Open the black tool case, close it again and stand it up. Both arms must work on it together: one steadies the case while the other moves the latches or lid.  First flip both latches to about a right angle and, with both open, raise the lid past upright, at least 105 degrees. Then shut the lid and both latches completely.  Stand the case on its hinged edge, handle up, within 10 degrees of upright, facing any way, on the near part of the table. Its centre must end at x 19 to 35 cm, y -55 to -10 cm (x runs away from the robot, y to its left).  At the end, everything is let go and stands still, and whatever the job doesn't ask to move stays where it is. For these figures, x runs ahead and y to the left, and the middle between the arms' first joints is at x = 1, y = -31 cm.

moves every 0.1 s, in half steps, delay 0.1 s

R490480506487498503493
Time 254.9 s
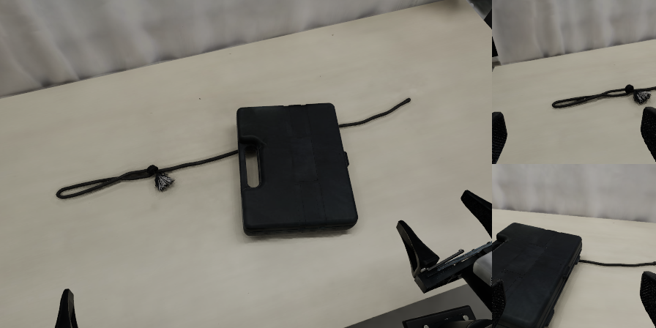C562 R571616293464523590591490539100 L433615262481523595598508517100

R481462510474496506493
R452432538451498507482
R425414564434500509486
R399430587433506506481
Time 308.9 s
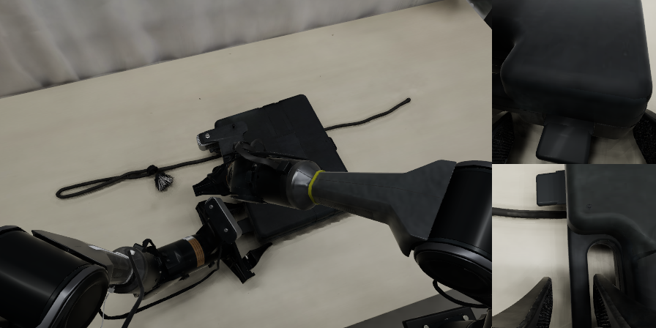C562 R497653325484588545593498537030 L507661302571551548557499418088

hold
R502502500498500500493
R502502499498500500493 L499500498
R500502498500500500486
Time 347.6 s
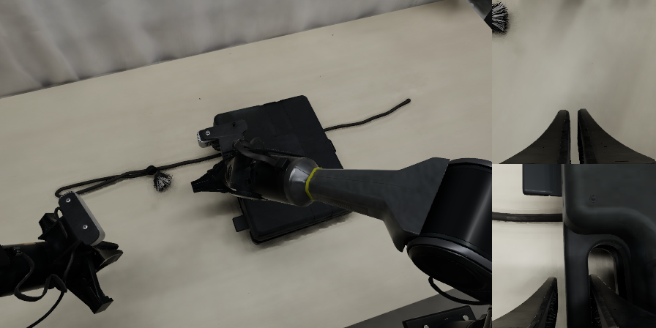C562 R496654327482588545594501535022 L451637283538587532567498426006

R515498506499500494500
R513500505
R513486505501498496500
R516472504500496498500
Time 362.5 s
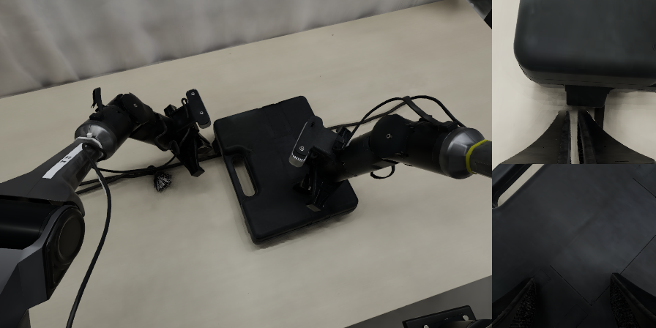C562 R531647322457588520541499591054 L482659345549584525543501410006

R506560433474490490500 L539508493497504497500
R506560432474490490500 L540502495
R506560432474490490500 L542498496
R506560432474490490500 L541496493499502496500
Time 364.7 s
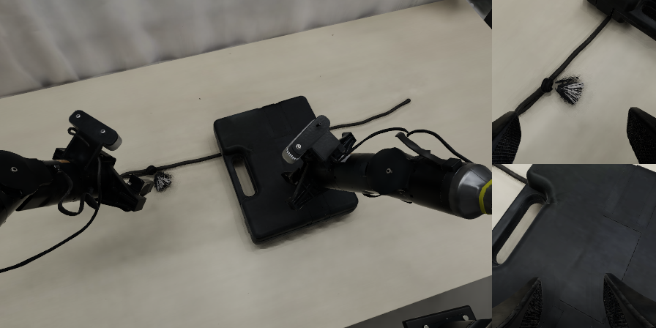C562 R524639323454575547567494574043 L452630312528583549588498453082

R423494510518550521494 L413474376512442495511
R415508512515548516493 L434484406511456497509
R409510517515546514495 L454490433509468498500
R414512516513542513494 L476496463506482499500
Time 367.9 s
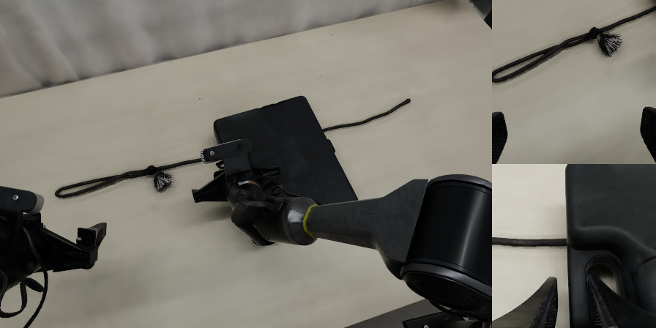C562 R495654328476569569594500534022 L436624291510578562599499486099

R497510497
R499510498
R499510498
R497510497
R497510497
R499510498
R499510498
R499510498
R499510498
R499510498
R499508498496496499479
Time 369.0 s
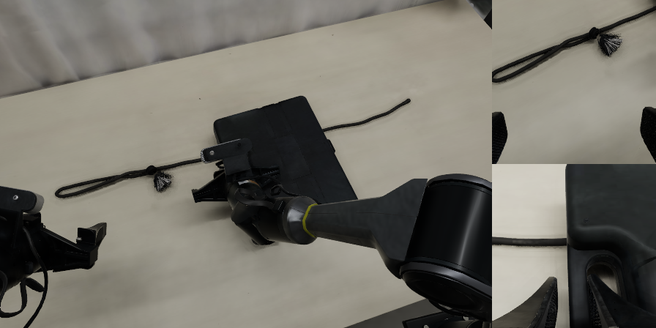C562 R494654329476569568594500534022 L436624291510578562599499486099

R499508498496496499479
R496508493496496499487
R498508493498496500487
R497508495498496500487
R496508493
R496508493496494499490
R496508493496494499490
R496508493
R498508493
R498508493
R497508495
R497508495
R498508493
R497508495
R497508495
R497508495
R497508495
R497494495499496504490
R499478496500496510490
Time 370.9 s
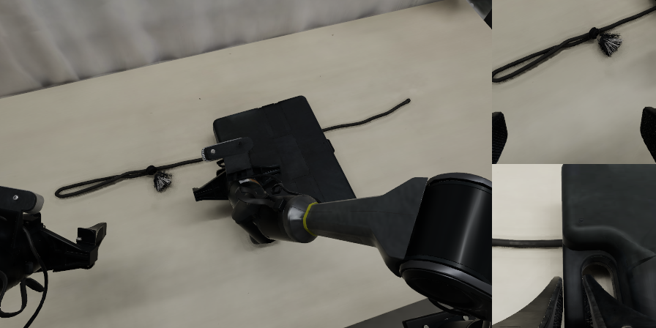C562 R495654329476569568594500533014 L436624291510578562599499486099

R502450499501496523490
R505420503502498533490
R508398510502500544490
R513390515503500548490
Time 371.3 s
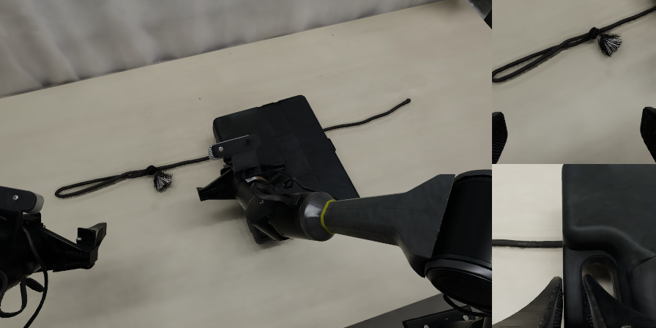C562 R496650328467568566592508537014 L436624291510578562599499486099

R516388518500500549490
R518390521499500547490
R520396521497498547490
R522398522497498547490
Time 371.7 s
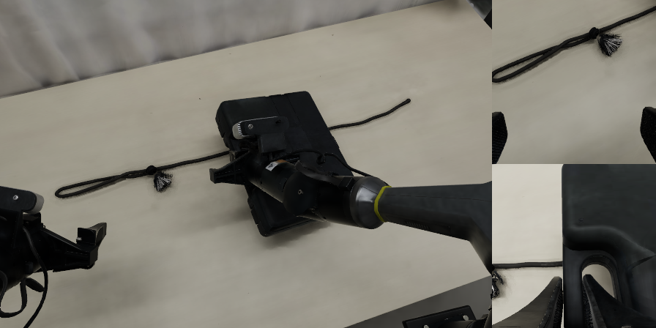C562 R500639329452562562588531537014 L436624291510578562599499486099

R522400520499496547490
R520404519499496545490
R511418513504496536490
R508406508503496538490
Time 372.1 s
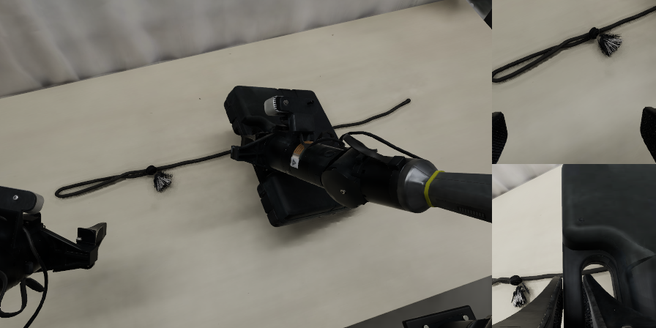C562 R504631331442558558581547534014 L436624291510578562599499486099

R505386505506496543490
R502362500505498547490
R495344495510498546490
R487346487511496548490
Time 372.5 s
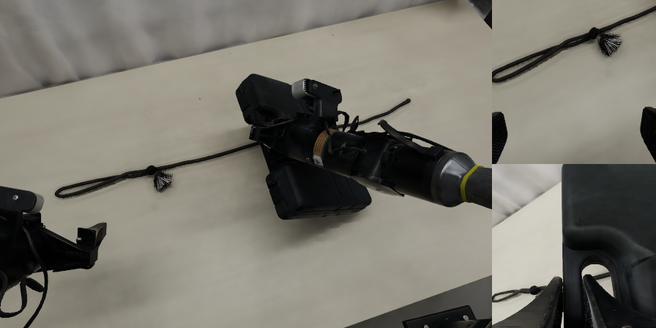C562 R510622333437552557574561526014 L436624291510578562599499486099

R483354484508496551490
R467372476506494553490
R451388464505492555490
R435404454503492554490
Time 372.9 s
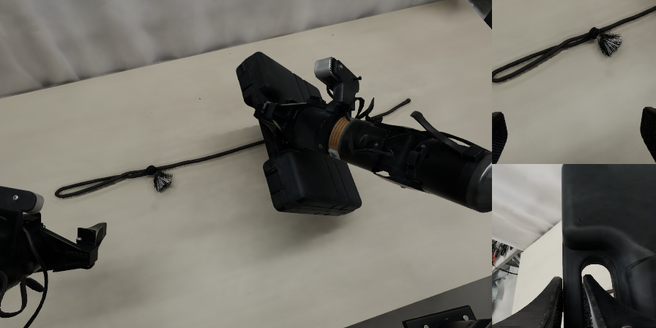C562 R509610332430541559562575522014 L436624291510578562599499486099

R424408447503492556490
R420412446502492558490
R421416450502494558490
R425422451502496558490
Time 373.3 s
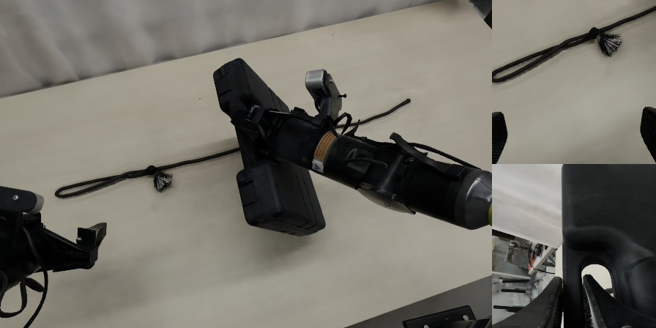C562 R501606325424531557548586517014 L436624291510578562599499486099

R429422452502498558490
R434422451502498560490
R436420452500500560490
R442418457500500562490
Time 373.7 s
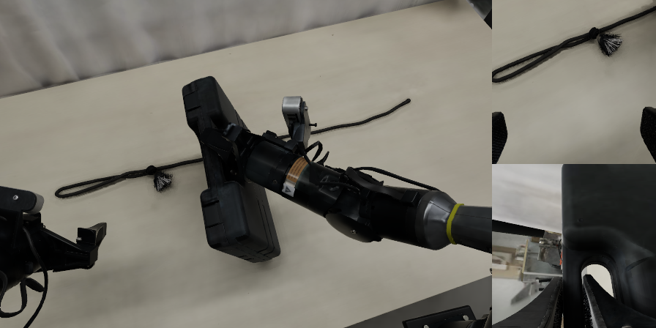C562 R488606316418518554527596509014 L436624291510578562599499486099

R450418461500502562490
R477428478502502560490
R500436490504502559490
R517442498507500549490
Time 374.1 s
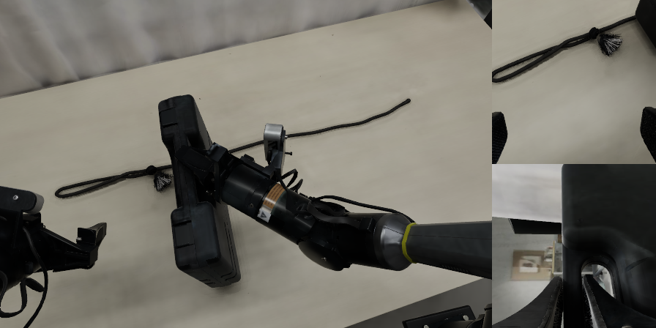C562 R480608310416506554509600503014 L436624291510578562599499486099

R522446501509500541490
R516444502510500533490
R510440500513500530490
R506444499512500526490
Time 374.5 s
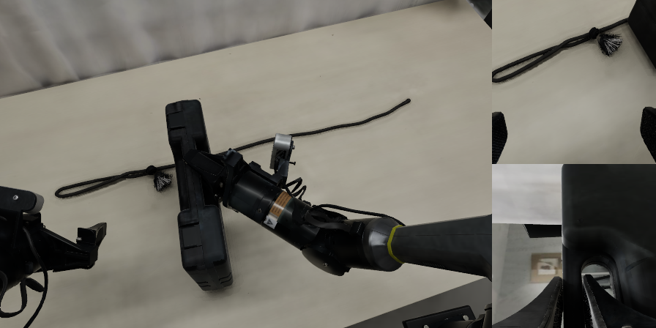C562 R483611311416500555500600501014 L436624291510578562599499486099

R505452497513500524490
R503468497510500517490
R503482497507500512490
R503494495505500505490
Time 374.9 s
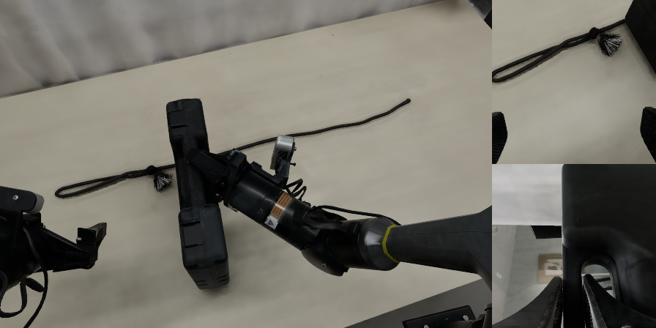C562 R483611311416497555496600501014 L436624291510578562599499486099

R503506495502498500490
R503512495500498498490
R504518493499498494490
R502512492
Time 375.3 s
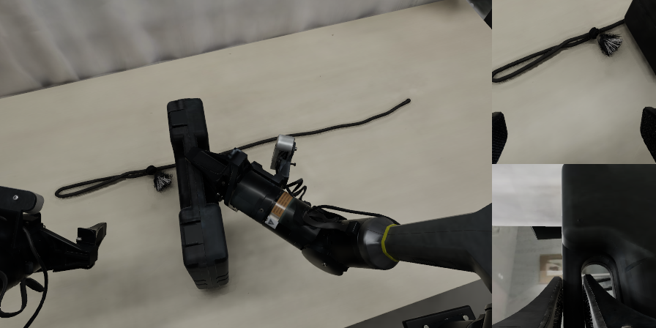C562 R483611311417496555496600500014 L436624291510578562599499486099

R502510492
R502510492501498494514
R502510492501498494507
R502510492501498494505
R502516492501498494500
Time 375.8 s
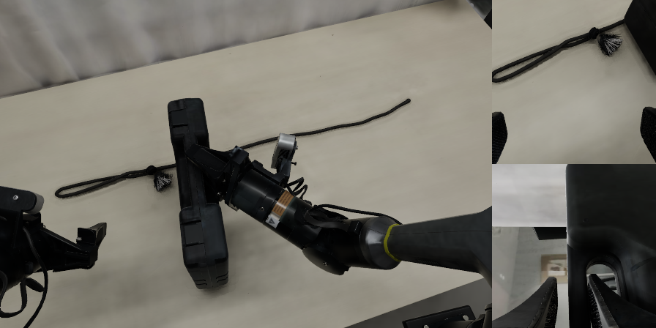C562 R483610311417496555495600500022 L436624291510578562599499486099

R502516492501498494500
R500516492501498494500
R500514490501498494500
R502514492501498494500
R502516492501498494500
R500516492501498494500
R500514492501498494500
R500514490501498494500
R500516490501498494500
R502516492501498494500
R502516492501498494500
R502516492501498494500
R500514492501498494500
R500516492501498494500
R502516492501498494500
R502516492501498494500
R502518490501498494500
R504522491501498494500
R520522494499498494500
R533522498498498493500
R566522508492498492505
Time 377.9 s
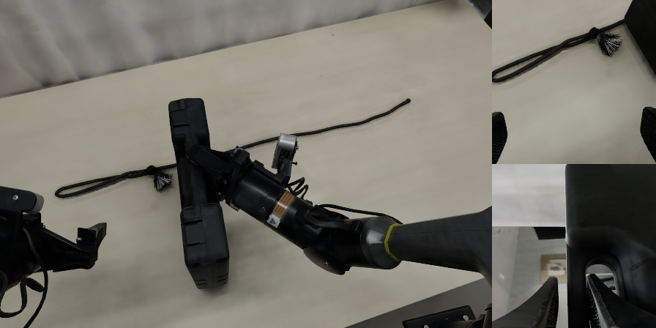C562 R484610311416496555495600500021 L436624291510578562599499486099

R590520518486500490505
R597512523481500491506
R591496524482498496500
R566488516486496499500
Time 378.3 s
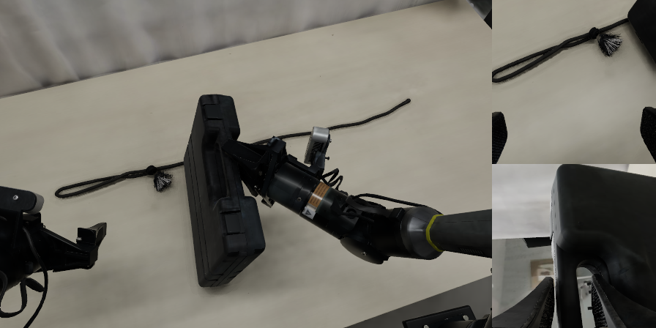C562 R496613315417504556500600494027 L436624291510578562599499486099

R543482508493496502500
R519470498500496508500
R505464495503496511500
R501462494505498512500
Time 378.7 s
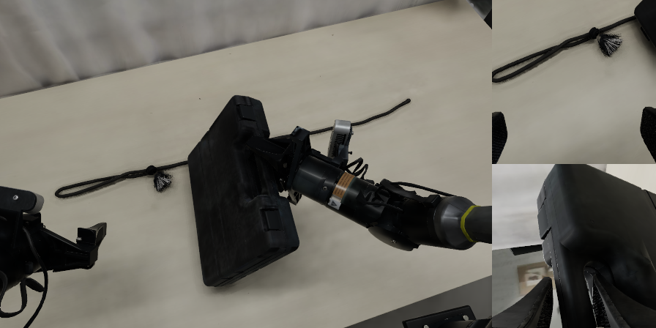C562 R506616318417514554506599484029 L436624291510578562599499486099

R499462494505498512500
R499462496507498514500
R497462495507498514500
R497460495507498514500
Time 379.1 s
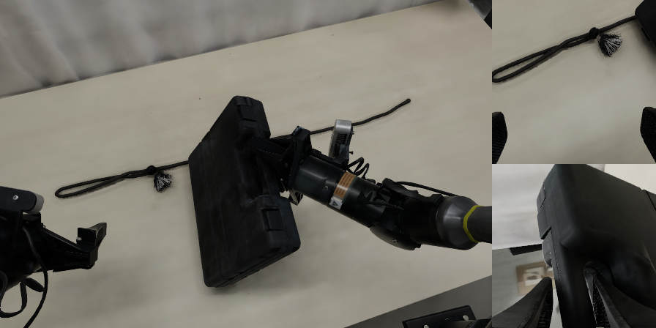C562 R506616318417515554507598484029 L436624291510578562599499486099

R497460495507498514500
R497460495507498514500
R497460495507498514500
R497460495507500514500
R497464495507500514500
R499468498505500512500
R498474500504500509500
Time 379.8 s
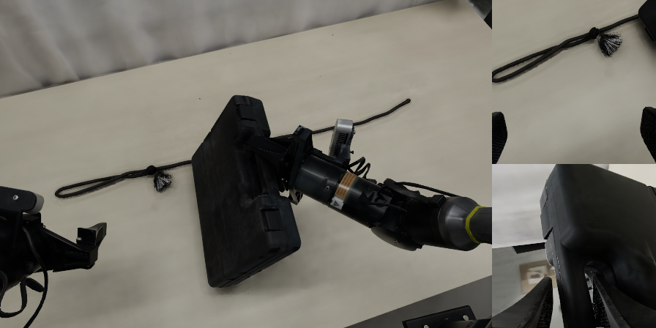C562 R506615317417513554505599485029 L436624291510578562599499486099

R498476500504500507500
R499476498504500507500
R499476498504500507500
R498478500504500507500
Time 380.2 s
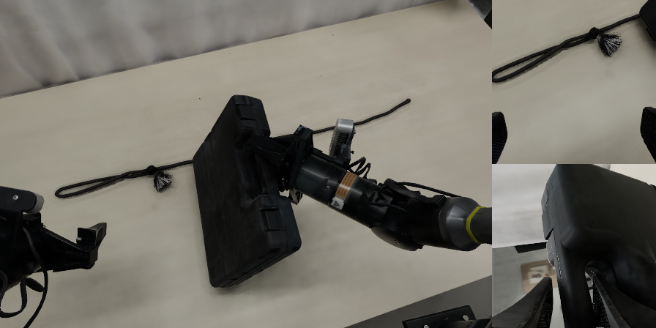C562 R506614317417512554504599485029 L436624291510578562599499486099

R498478500504500507500
R498480500504500507500
R497480497504500507500
R497480497504500507500
R498478500504500507500
R498478500504500507500
R498480500504500507500
R498480500504500507500
R498478500504500507500
R498478500504500507495
R496478499504500507495
R497480497504500507494
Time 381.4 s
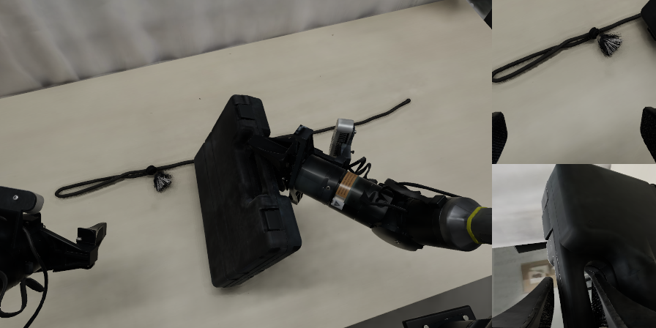C562 R506614317417512554504599485027 L436624291510578562599499486099

R498480500504500507494
R498480500504500507495
R498484500502500507494
R498486500501500504495
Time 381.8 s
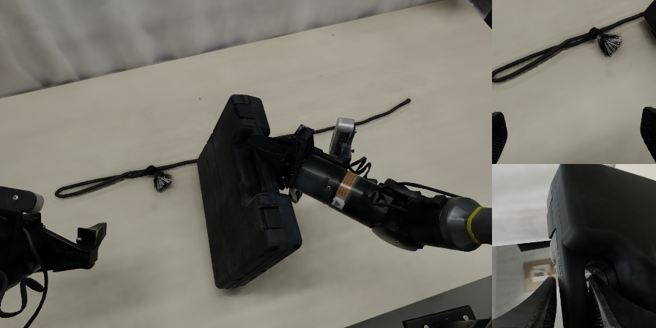C562 R506613317416510554503599486023 L436624291510578562599499486099

R498488500501500504495
R494488499501500504507
R488486497
R479484495503500505500
